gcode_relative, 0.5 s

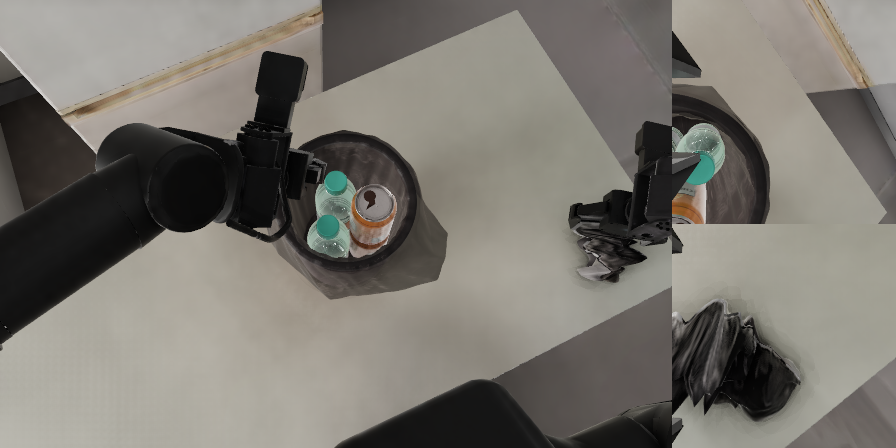R 235 -468 67, 0 0 -100, -59 -81 0, 106. L 455 -14 288, 34 -27 -90, -58 -81 2, 57. Camera 157 42 1050, 25 -10 -96, -37 -93 0

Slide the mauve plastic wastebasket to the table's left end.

T1 G91 G1 X0.0 Y0.0 Z0.0 A0.0 B0.0 C0.0 S106.2
T2 G91 G1 X-6.2 Y18.2 Z-1.8 A2.7 B2.0 C4.4 S56.1
